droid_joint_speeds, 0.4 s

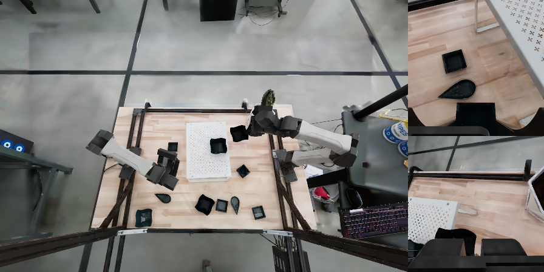R joints -35 67 63 -48 15 53, 127 -200 210, 48 45 -76, 25 -89 -37, 1. L joints -14 92 64 -69 -38 -100, -48 209 103, 59 -19 -79, -30 -95 0, 58. Camera -252 24 1051, 39 0 -92, 2 -100 0

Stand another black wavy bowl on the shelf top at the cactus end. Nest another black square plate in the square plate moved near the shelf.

[0.03, 0.35, 0.39, 0.04, 0.06, 0.19, 1.00, 0.31, -0.15, -0.24, 0.14, 0.01, 0.09, 0.31]
